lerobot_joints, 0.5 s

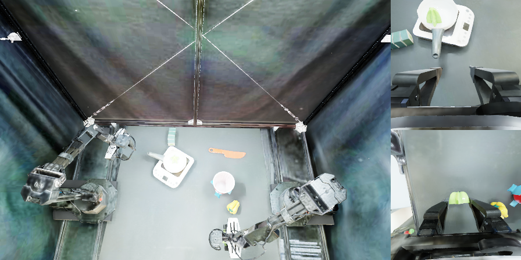R joints 31 3 37 -21 35 47, -155 -141 53, 3 33 -94, 100 1 3, 47. L joints 79 -14 45 -42 70 113, 197 299 140, -19 -60 -77, -96 29 1, 44. Camera -203 10 1237, 44 -1 -90, 2 -100 2
{"right_j1.pos": 30.8, "right_j2.pos": 3.2, "right_j3.pos": 36.7, "right_j4.pos": -20.8, "right_j5.pos": 35.0, "right_j6.pos": 46.8, "right_grip.pos": 76, "left_j1.pos": 79.5, "left_j2.pos": -14.2, "left_j3.pos": 44.6, "left_j4.pos": -41.5, "left_j5.pos": 70.1, "left_j6.pos": 113.3, "left_grip.pos": 72}

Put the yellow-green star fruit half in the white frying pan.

{"right_j1.pos": 5.8, "right_j2.pos": -1.1, "right_j3.pos": 26.0, "right_j4.pos": 0.6, "right_j5.pos": 39.3, "right_j6.pos": -1.1, "right_grip.pos": 1, "left_j1.pos": 79.5, "left_j2.pos": -14.2, "left_j3.pos": 44.6, "left_j4.pos": -41.5, "left_j5.pos": 70.1, "left_j6.pos": 113.3, "left_grip.pos": 74}
